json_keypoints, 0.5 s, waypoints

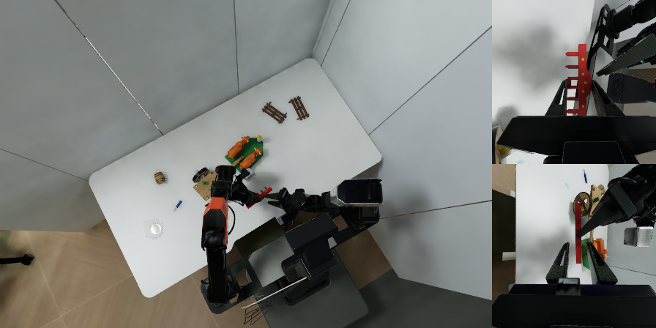R 217 -5 133, 52 66 -55, 68 7 73, 28. L 250 30 109, -39 -68 -62, -72 -20 67, 39. Camera 119 148 1462, 20 -10 -98, -46 -89 0
{"right": {"points": [155.4, -84.1, 198.8, 200.9, -6.7, 115.6, 233.8, -3.5, 150.6]}, "left": {"points": [297.0, 111.8, 183.9, 229.3, 24.4, 128.9, 271.4, 35.9, 89.9]}}

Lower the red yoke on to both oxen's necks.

{"right": {"points": [172.5, -64.9, 179.8, 220.2, 12.6, 97.9, 252.8, 15.7, 134.5]}, "left": {"points": [296.6, 111.2, 183.6, 242.4, 27.5, 116.0, 256.8, 31.4, 102.7]}}
